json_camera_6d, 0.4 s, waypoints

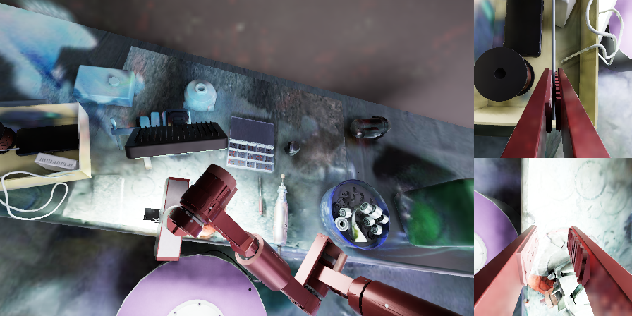R -187 148 595, -38 18 91, 8 -97 23, 27. L -584 -5 457, 23 22 95, 27 92 -28, 2. Base. Head -20 72. Camera 744, 22 -34 -91
{"right": {"position": [-0.187, 0.148, 0.595], "rotation": [-0.921, -0.163, -0.353, 0.083, -0.969, 0.232], "gripper": 0.027}, "left": {"position": [-0.584, -0.005, 0.457], "rotation": [0.934, -0.324, -0.154, 0.272, 0.919, -0.285], "gripper": 0.002}, "base": [0.000, 0.000, 0.000], "head": [-0.349, 1.249]}

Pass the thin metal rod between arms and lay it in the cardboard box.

{"right": {"position": [-0.186, 0.148, 0.595], "rotation": [-0.922, -0.162, -0.353, 0.082, -0.970, 0.230], "gripper": 0.025}, "left": {"position": [-0.585, -0.003, 0.463], "rotation": [0.935, -0.318, -0.158, 0.264, 0.921, -0.287], "gripper": 0.000}, "base": [0.000, 0.000, 0.000], "head": [-0.348, 1.248]}
